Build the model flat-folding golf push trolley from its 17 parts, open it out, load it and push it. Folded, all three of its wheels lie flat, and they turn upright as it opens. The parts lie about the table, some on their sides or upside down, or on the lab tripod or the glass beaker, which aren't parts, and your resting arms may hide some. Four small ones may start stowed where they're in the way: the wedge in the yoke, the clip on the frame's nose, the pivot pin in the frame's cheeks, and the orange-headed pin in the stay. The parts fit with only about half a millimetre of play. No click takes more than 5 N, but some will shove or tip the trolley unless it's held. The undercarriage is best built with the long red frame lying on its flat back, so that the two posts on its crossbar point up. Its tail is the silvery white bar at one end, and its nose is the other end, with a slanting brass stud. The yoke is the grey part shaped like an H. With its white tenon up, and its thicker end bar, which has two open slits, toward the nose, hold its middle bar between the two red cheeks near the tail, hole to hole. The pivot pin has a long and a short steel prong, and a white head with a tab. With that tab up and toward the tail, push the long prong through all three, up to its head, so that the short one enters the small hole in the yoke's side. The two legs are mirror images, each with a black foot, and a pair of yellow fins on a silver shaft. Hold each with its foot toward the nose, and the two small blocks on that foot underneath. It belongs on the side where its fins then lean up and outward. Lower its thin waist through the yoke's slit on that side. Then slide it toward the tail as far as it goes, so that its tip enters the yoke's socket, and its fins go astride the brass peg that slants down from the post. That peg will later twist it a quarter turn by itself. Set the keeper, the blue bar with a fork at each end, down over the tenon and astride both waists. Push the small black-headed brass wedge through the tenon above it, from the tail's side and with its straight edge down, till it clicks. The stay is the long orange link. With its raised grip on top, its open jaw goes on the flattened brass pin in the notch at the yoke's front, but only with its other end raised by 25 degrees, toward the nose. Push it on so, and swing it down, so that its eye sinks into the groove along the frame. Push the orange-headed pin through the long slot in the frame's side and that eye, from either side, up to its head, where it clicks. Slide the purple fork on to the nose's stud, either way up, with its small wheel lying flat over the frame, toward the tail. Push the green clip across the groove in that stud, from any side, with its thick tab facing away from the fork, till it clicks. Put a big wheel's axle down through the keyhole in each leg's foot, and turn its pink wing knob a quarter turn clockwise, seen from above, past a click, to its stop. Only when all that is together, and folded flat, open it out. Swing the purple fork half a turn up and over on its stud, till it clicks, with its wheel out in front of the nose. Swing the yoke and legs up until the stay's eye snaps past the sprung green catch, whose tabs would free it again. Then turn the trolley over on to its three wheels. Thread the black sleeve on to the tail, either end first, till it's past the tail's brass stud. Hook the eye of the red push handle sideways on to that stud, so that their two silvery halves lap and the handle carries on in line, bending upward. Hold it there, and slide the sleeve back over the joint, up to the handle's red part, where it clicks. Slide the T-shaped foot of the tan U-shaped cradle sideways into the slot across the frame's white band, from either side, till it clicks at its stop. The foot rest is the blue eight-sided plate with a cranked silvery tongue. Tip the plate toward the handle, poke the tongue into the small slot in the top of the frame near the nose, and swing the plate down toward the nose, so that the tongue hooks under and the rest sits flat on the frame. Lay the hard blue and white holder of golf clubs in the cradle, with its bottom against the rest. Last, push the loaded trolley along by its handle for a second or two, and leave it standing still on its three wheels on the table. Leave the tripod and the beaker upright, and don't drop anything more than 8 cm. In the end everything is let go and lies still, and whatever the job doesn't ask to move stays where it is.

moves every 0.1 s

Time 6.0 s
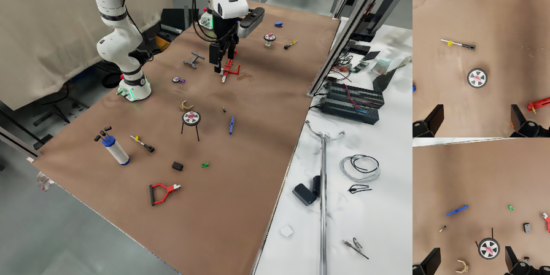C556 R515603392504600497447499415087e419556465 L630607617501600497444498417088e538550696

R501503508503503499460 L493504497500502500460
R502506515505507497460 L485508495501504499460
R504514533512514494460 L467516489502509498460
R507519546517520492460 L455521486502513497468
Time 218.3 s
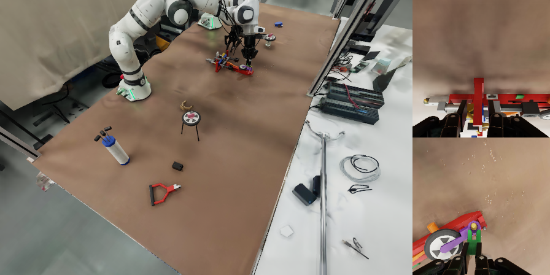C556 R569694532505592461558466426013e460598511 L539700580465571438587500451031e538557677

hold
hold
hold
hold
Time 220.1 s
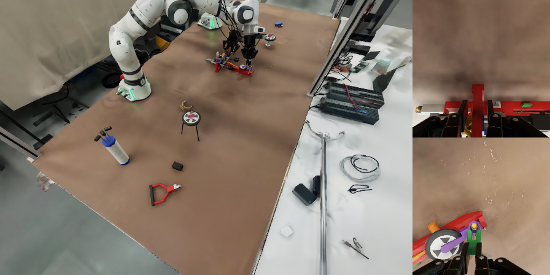C556 R569694532505592461559466427013e460598511 L536707575465571439587500450024e542562670

L500499500500500500472
L500500500500500500481
L500500500500500501487
L500500500500500501487
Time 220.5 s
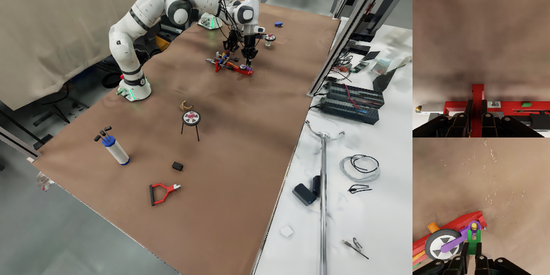C556 R569694532505592461559466427013e460598511 L536706575465571439587501451013e542562670

L500500500500500500487
hold
hold
R501500500500501501490
R502501500500501502490
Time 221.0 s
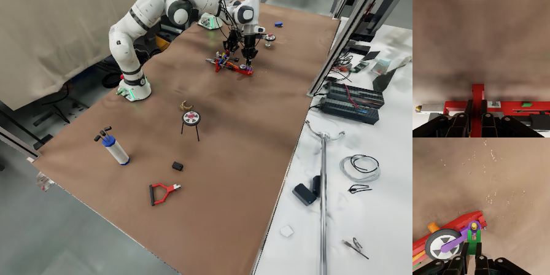C556 R569694532504592461558466426013e460599511 L536706575465571439587501451013e542562670

R501502499
R500503499
R499502498
R499502498
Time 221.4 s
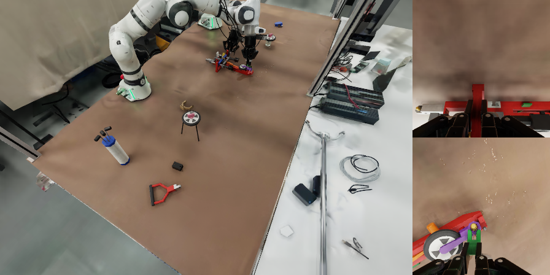C556 R569695531503592461559467426013e461600512 L536706575465571439587501451013e542562670

R499502499
R499502499
R500502499
R500502499
R500502499
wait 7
R500501500
R501501500
R502501501
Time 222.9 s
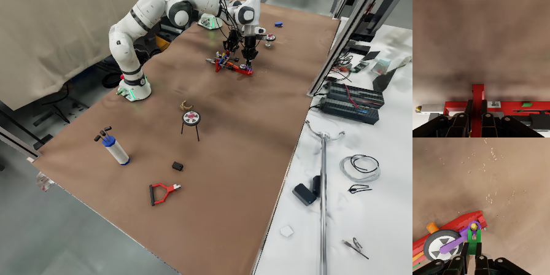C556 R569695531503592461558467426013e461600512 L536706575465571439587500450013e542562670

R503502501
R503502501
R503502501
hold
